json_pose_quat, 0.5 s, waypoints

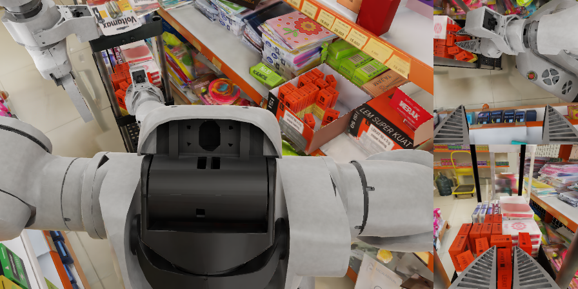R 593 257 127, 84 33 -43, 37 -93 0, 25. L 357 317 307, 16 1 -99, -86 -50 -14, 119. Camera -203 -15 840, 63 3 -78, 3 -100 -2
{"right": {"position": [0.593, 0.257, 0.127], "rotation": [0.101, -0.830, -0.156, -0.527], "gripper": 0.025}, "left": {"position": [0.357, 0.317, 0.307], "rotation": [0.044, -0.862, 0.500, -0.066], "gripper": 0.119}}

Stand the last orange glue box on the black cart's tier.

{"right": {"position": [0.553, 0.240, 0.165], "rotation": [0.101, -0.829, -0.156, -0.527]}, "left": {"position": [0.358, 0.317, 0.307], "rotation": [0.044, -0.862, 0.500, -0.067]}}
